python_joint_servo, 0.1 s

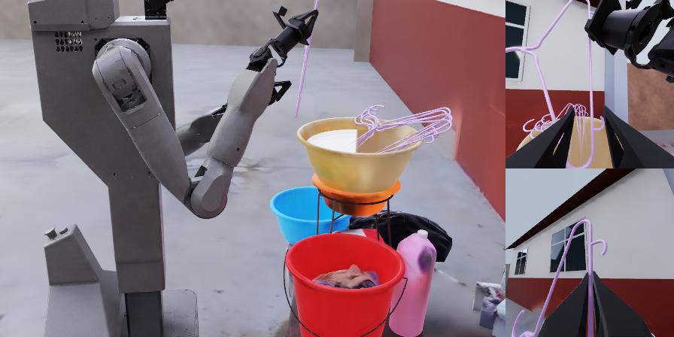R joints -25 -4 16 128 -18 -21 -9, 562 -66 943, 74 25 62, 37 -92 -8, 6. L joints 3 15 -35 -129 9 2 -16, 486 -32 725, 78 -37 51, -44 -90 3, 45. Torso joints -380. Camera 164 -1766 1090, 12 93 -34, 99 -13 0
right.servo_j([-0.443, -0.066, 0.284, 2.232, -0.313, -0.370, -0.157])
right.gripper.move(0.006)
left.servo_j([0.059, 0.264, -0.613, -2.250, 0.158, 0.037, -0.286])
left.gripper.move(0.045)
torso.move(-0.380)

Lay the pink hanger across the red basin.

right.servo_j([-0.449, -0.105, 0.203, 2.184, -0.449, -0.296, 0.004])
right.gripper.move(0.000)
left.servo_j([0.004, 0.323, -0.569, -2.293, 0.196, 0.055, -0.280])
left.gripper.move(0.046)
